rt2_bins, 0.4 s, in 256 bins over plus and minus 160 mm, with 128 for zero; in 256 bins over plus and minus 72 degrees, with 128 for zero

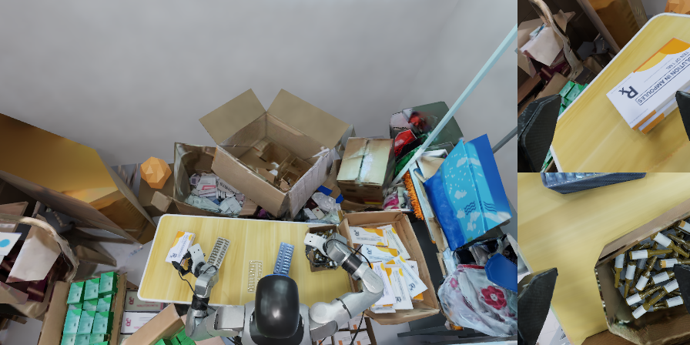R 261 -173 168, 2 24 -97, 92 -39 -8, 82. L 235 382 144, 46 81 -36, 66 -58 -48, 81. Camera -87 45 1249, 57 3 -82, 5 -100 0

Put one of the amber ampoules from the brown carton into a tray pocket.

0 128 108 130 120 128 120 0 128 128 128 128 128 128 0
